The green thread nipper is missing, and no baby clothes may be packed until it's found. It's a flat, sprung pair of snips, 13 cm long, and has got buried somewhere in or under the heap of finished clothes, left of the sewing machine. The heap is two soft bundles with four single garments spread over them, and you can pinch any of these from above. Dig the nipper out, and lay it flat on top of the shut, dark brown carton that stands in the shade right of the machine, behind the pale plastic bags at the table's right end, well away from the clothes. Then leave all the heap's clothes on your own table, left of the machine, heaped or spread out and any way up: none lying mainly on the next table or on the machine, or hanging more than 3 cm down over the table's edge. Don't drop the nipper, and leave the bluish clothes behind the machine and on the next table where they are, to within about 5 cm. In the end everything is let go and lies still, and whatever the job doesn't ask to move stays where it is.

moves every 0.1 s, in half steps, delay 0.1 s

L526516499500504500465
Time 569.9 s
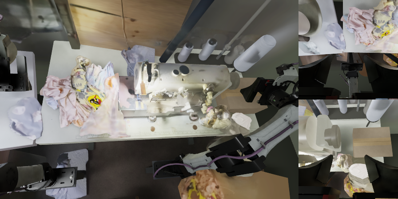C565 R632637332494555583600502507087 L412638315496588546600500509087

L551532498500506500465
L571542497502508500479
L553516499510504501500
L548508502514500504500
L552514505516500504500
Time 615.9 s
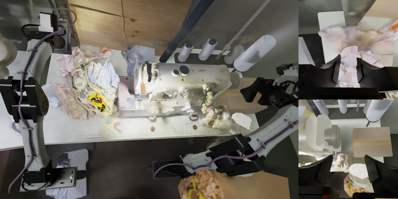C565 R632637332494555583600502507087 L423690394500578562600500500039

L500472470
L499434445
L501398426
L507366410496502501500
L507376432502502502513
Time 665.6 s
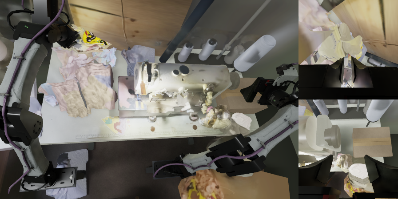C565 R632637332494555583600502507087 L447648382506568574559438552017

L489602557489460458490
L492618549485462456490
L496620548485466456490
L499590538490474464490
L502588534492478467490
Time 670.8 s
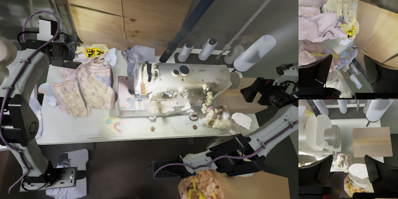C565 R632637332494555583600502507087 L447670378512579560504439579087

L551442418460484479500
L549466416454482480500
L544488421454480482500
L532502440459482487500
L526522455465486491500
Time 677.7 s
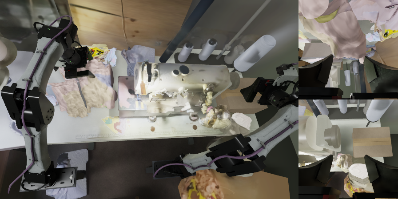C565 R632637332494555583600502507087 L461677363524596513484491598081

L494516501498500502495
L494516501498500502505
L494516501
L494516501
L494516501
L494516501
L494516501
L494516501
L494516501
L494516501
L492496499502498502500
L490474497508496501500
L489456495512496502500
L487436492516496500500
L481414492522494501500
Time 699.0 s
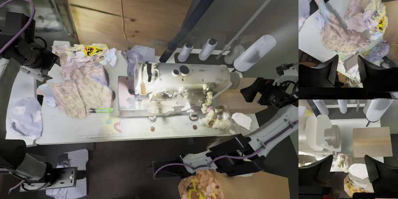C565 R632637332494555583600502507087 L431653341490591540544468584052

L497482475
L499482476
L499484480
L502492486
L503502494
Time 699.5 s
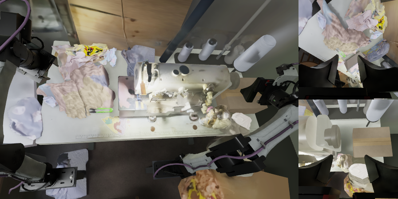C565 R632637332494555583600502507087 L430650338489590542545467583052

L504506499
L504506501
L504504502
L502502502
hold
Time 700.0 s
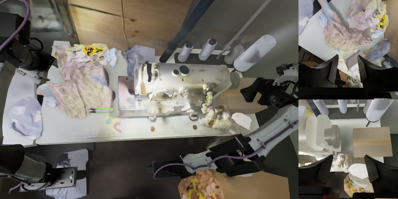C565 R632637332494555583600502507087 L430650337490591541546467583052

hold
hold
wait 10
R478488483500502500460 L495498493499510504500
R456478464498504500460 L490494485499518508500
R436468447498506500467 L485492478498526512500
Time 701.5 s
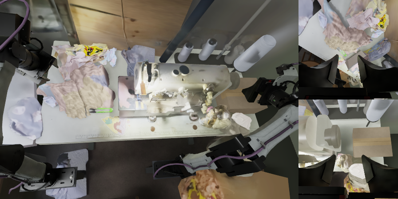C565 R631637332494555583600502507060 L430650337491591541547468582052

R444468452498506500490 L489492478498522512500
R442470448498506502494 L489488472500524512500
R442480446493508505500 L488484466500528514500
R433486439493508507500 L485480460500530516500
R446490451493508507500 L488482464500524512500
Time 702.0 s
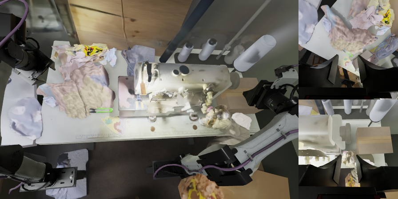C565 R621629324496554584600499506038 L427650335490591541560472575052

R438490452493504505500 L489484462500526512500
R433492453491502505500 L487488460498528514500
R424494450491500507500 L485486456498532516500
R411496452491494505500 L486484454498534516500
R403500455491488505500 L486484454498536516500
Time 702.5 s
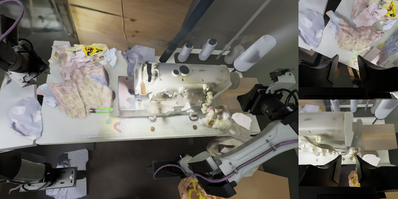C565 R609624316496554584600499505038 L424648331489590543573478565052

R400506461490484503500 L486484454498536516500
R399512467490478503500 L485486456498536516500
R401516471490476503500 L487488456498536518500
R401520473490474503500 L487488456498536518500
R430518479490482501500 L492490465498528512500
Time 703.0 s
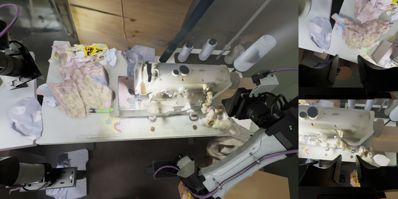C565 R590623311485555582598500518038 L420645325489589544586486549052

R432518479490482501500 L490488464498526512500
R428518481490482499500 L488490464498528512500
R414520479490478501500 L487488460498532514500
R436516480492488501500 L492490465498526512500
R444512483494490499500 L492488465500526512500
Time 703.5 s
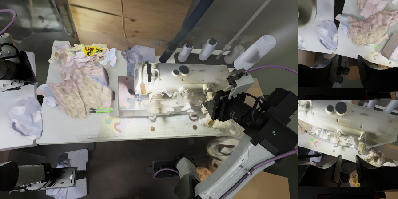C565 R573624309470558576593500537038 L417644320489589545593494535052

R441514488492488499500 L492490465498528512500
R427514491492482499500 L489490460498532514500
R452508494496492498500 L492490467498526512500
R456506496499496496500 L499494476499518508500
R451508502499496494500 L504496482499512504500
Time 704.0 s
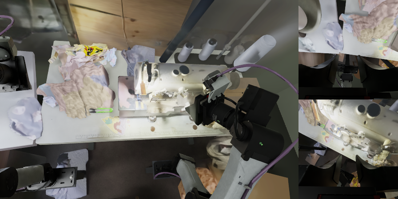C565 R557626305457560567585502553038 L414642316489588546598501521052

R433512502499486494500 L506498487500508502500
R463506507 L506498487
R466508514503502494500 L506498487
R456508515503500492500 L505498489
R434512510503488492500 L505498493
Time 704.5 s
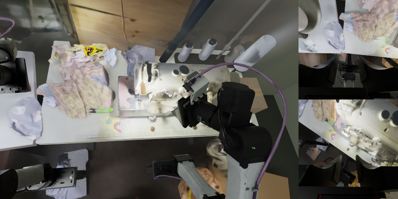C565 R544629302449564557576502565038 L414642315490588546598502518052

R432514513503490490500
R433518518503492490500
R433520522503492490500
R430528525504490488500
R427530523504488486500
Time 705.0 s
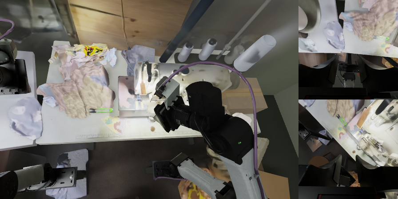C565 R528632298442568545561499580038 L414642314490588546598502517052

R429526521505486489500
R427528521506484487500
R425528519506482487500
R426526515507482489500
R423528516507480489500
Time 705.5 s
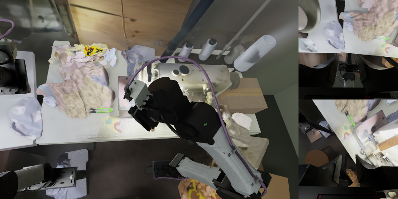C565 R513641298444577531546498589038 L414642314490588546598502517052

R423526520509478489500
R427522521509478491500
R426526527511476491500
R426530529511474491500
R430528527511476493500
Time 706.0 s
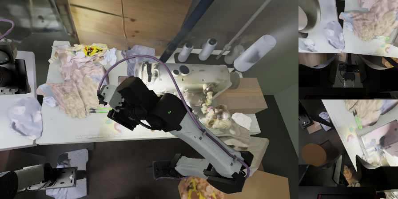C565 R500650298448583520531497595038 L414642314490588546598502517052

R431536532511476493500
R433542532509476495500
R435542532509476495500
R435550536508478497500
R437554538506478497500
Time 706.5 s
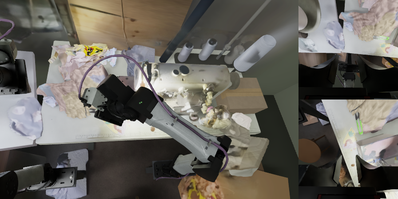C565 R490661303454588514519494598038 L414642314490588546598502517052

R438558541506478497500
R454538530506482501500
R457540535506484501500
R457542539506484501500
R452562546504484497500
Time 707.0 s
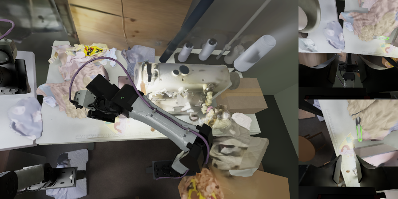C565 R483672308457590510508493599038 L414642314490588546598502517052

R461554539504488497500
R466554542504488499500
R466552544506488501500
R464560548506488499500
R470574549504490497500
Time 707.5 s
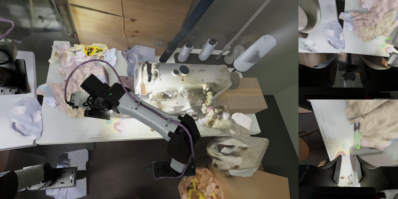C565 R478684313461592507501493600038 L414642314490588546598502517052

R474570543504492499500
R479560542504494501500
R484542532504494502500
R489542527
R491542521502496500500
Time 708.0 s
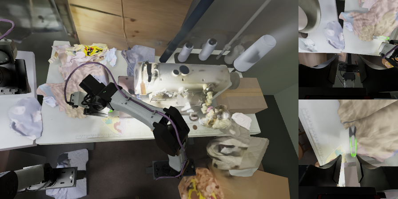C565 R474695319463592507497492600038 L414642314490588546598502517052

R493546519
R498548514
R502546512
R505544511
R505544511499498496500
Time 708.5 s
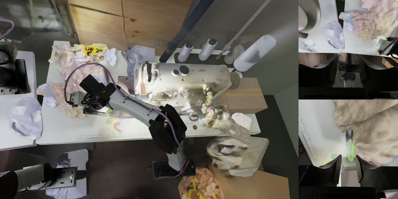C565 R473699322461592508497490599038 L414642314490588546598502517052

R505544509499498494500
R505544507499498494500
R507538507499498494500
R507532505
R509528505
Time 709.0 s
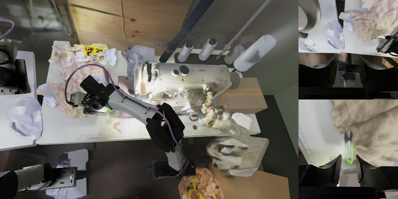C565 R472702323462592508496490599038 L414642314490588546598502517052

R509528505
R510528503
R510528503
R510524503
R506516503
R504506502
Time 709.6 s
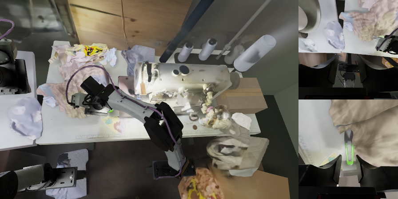C565 R473705323463593507495491599038 L414642314490588546598502517052

hold
hold
hold
hold
R501504504
R501508508500498500500
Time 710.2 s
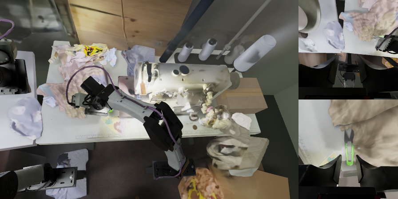C565 R473706323463593507495491599038 L414642314490588546598502517052

R501512510
R501516510
R499518510
R499518508
R499522506
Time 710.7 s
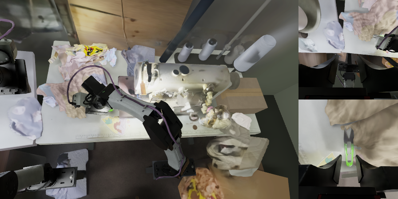C565 R474707325463593507495490599038 L414642314490588546598502517052

R500500500500500500500
R500500500
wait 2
R500504500
R500508500
R500506500500500500462
R500506500500500500462
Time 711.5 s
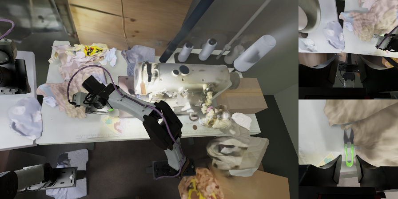C565 R473707325463593508495489599029 L414642314490588546598502517052

R500506498500500500481
hold
hold
hold
R503456490
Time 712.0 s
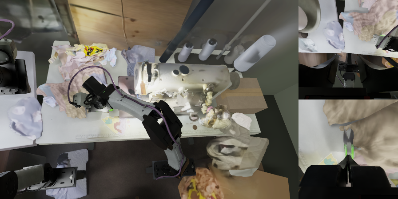C565 R474708325463593508495490599000 L414642314490588546598502517052

R510414481
R514374466
R514336455
R505350464505500507500
R506352452503502504500
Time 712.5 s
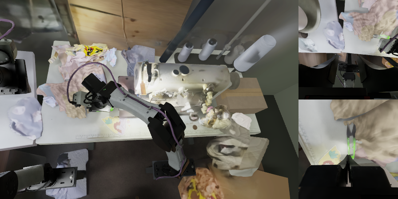C565 R476698323464593506494491599000 L414642314490588546598502517052

R516362441
R520394450
R521416462
R519440478
R516452486
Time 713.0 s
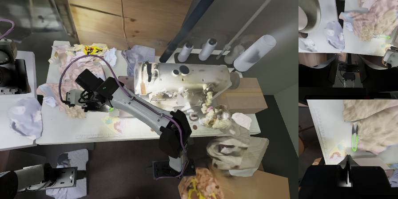C565 R475683316464593505492491599000 L414642314490588546598502517052

R511452489504504502500
R507452491505504505500
R503454492505504507500
R501464494505502507500
R498482498
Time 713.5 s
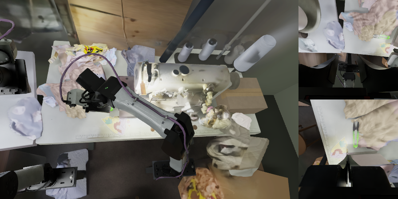C565 R477678315463593507494491599000 L414642314490588546598502517052

hold
R500510500
R498510500
R498510500
R498510502
R498510500
R500510502
R500508502
R498508502
R500508502
R500508502
R500508502
R500508500
R498508500
R500508500
R500508502
R500506500
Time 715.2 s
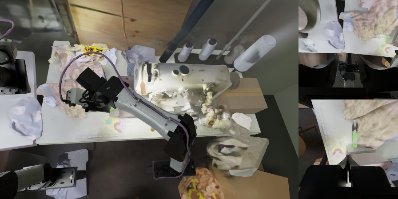C565 R477676315462592508495489599000 L414642314490588546598502517052

hold
hold
hold
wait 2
R493528509496498498530
R488556517495498495530
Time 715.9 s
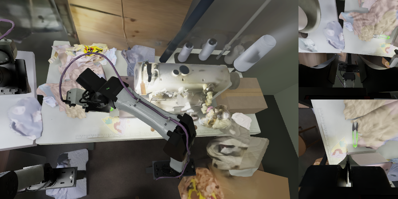C565 R477677315463592508495490599004 L414642314490588546598502517052

R486562518495496495522
R484568518495494495500
R481566524494494499500
R483552522496494501500
R485554520494494501500
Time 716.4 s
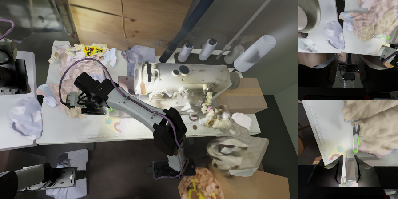C565 R474690318468595504493493599029 L414642314490588546598502517052

R486546514494494503500
R484542512493494505500
R489536509493496505500
R491530505494496503500
R494526503494496503500
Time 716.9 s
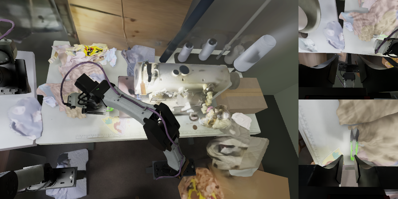C565 R473700321469595503492494599029 L414642314490588546598502517052

R494522501495496505500
R498520500495498505500
R498520500496498503500
R496516501495498505500
R496516503495498505500
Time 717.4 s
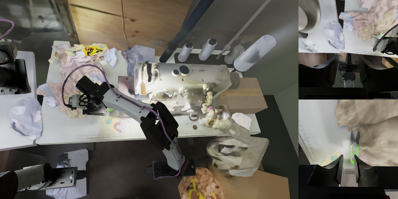C565 R472704321469595503491494599029 L414642314490588546598502517052

R498516502494498503500
R498512500494498503500
R498506498494498503500
R498500498494498503500
R499500496494496503500
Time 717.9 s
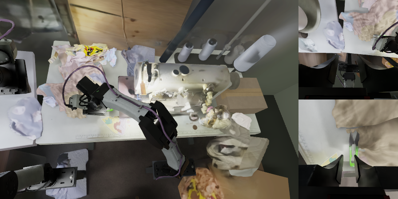C565 R472707322469595503491494599029 L414642314490588546598502517052

R499500496494496503500
R500500498496498503500
hold
hold
hold
